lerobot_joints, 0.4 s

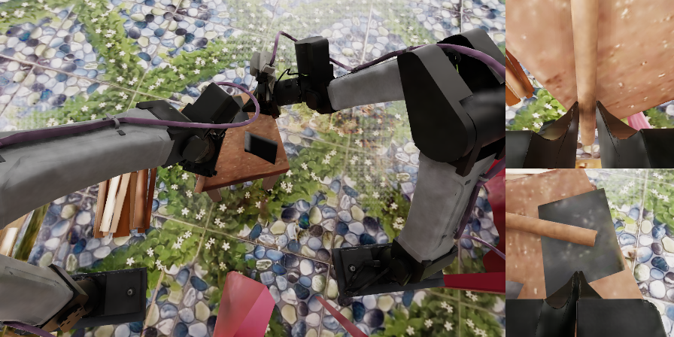R joints 18 127 66 20 -59 -36, 399 -36 273, 10 93 -34, 99 -11 -1, 0. L joints -45 107 63 -33 -8 -23, 248 74 270, 26 -8 -96, -35 -94 -2, 16. Camera 59 3 832, 30 -7 -95, -9 -99 4
{"right_j1.pos": 18.3, "right_j2.pos": 126.9, "right_j3.pos": 65.8, "right_j4.pos": 19.6, "right_j5.pos": -58.8, "right_j6.pos": -36.3, "right_grip.pos": 0, "left_j1.pos": -45.4, "left_j2.pos": 107.1, "left_j3.pos": 63.4, "left_j4.pos": -32.5, "left_j5.pos": -7.7, "left_j6.pos": -23.4, "left_grip.pos": 19}

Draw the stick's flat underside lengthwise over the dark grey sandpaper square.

{"right_j1.pos": 18.4, "right_j2.pos": 125.4, "right_j3.pos": 66.1, "right_j4.pos": 14.5, "right_j5.pos": -58.1, "right_j6.pos": -37.3, "right_grip.pos": 0, "left_j1.pos": -40.0, "left_j2.pos": 95.9, "left_j3.pos": 61.4, "left_j4.pos": -42.0, "left_j5.pos": -5.9, "left_j6.pos": -18.9, "left_grip.pos": 0}
